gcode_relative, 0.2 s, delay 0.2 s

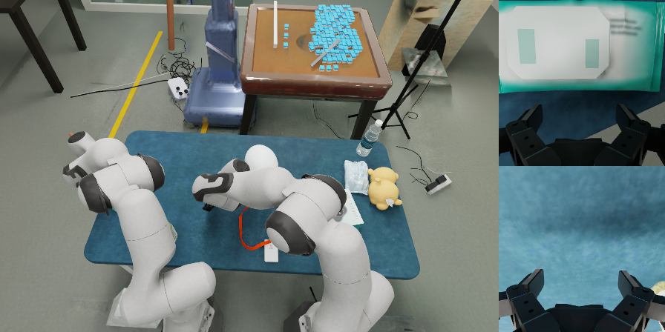R 430 249 70, 3 48 -88, -100 7 0, 85. L 485 700 27, -5 -8 -100, -91 40 1, 85. Camera -129 28 1169, 56 4 -83, 8 -100 1

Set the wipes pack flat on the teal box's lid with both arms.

T2 G91 G1 X-8.2 Y-13.3 Z0.3 A-0.3 B-0.1 C2.6 S84.7
